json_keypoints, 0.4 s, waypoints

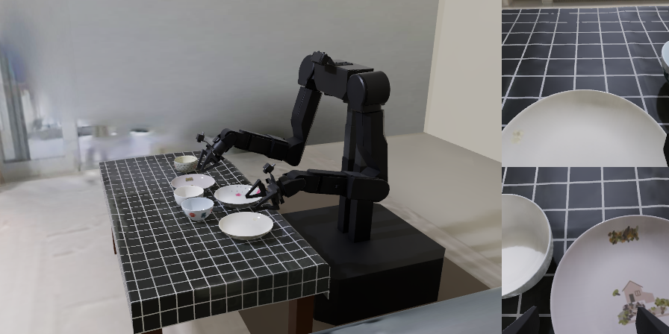R 531 -159 117, 72 4 -70, 0 -100 -6, 58. L 450 230 117, 94 -1 -33, -1 -100 -1, 99. Camera 996 1682 808, -33 -88 -34, -94 35 0
{"right": {"points": [444.5, -164.7, 200.3, 530.5, -120.4, 119.4, 530.5, -198.2, 114.3]}, "left": {"points": [336.8, 230.8, 156.7, 449.4, 170.1, 116.6, 450.7, 289.5, 117.4]}}

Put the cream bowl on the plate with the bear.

{"right": {"points": [502.6, -125.6, 214.8, 574.2, -83.5, 121.8, 573.6, -150.7, 115.4]}, "left": {"points": [338.0, 232.5, 158.7, 450.5, 171.8, 118.6, 451.9, 291.1, 119.4]}}
